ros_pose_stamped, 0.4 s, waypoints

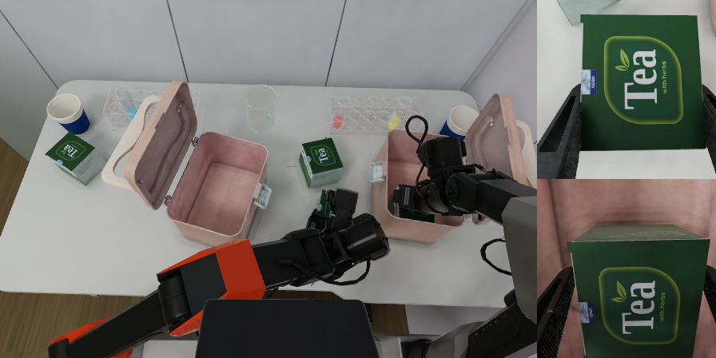R 314 -319 62, 34 -6 -94, -15 -99 1, 86. L 275 -140 62, 74 -20 -64, -26 -97 0, 70. Camera 2 9 776, 46 -1 -89, 1 -100 2
right_pose: {position: {x: 0.3137, y: -0.3189, z: 0.0619}, orientation: {x: 0.982, y: -0.076, z: 0.172, w: 0.016}}
right_gripper: {position: 0.0864}
left_pose: {position: {x: 0.2748, y: -0.1398, z: 0.0615}, orientation: {x: 0.898, y: -0.119, z: 0.420, w: 0.054}}
left_gripper: {position: 0.0702}

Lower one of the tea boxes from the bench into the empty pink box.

right_pose: {position: {x: 0.2909, y: -0.3044, z: 0.1426}, orientation: {x: 0.982, y: -0.061, z: 0.179, w: 0.009}}
right_gripper: {position: 0.0873}
left_pose: {position: {x: 0.2777, y: -0.1324, z: 0.1000}, orientation: {x: 0.910, y: -0.128, z: 0.390, w: 0.058}}
left_gripper: {position: 0.0662}
